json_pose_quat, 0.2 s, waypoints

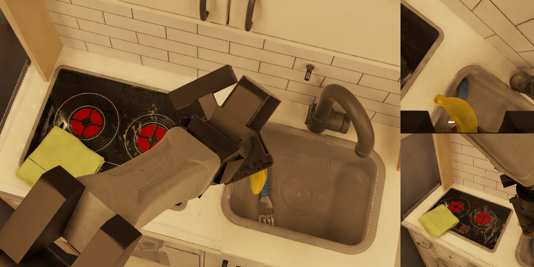R 389 -200 55, 45 -12 -88, 51 -78 36, 24. Camera 100 -195 915, 35 9 -93, 26 -96 0
{"arm": {"position": [0.389, -0.200, 0.055], "rotation": [0.131, 0.921, 0.306, 0.201], "gripper": 0.024}}

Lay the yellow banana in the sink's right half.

{"arm": {"position": [0.390, -0.240, 0.059], "rotation": [0.165, 0.926, 0.272, 0.204], "gripper": 0.018}}
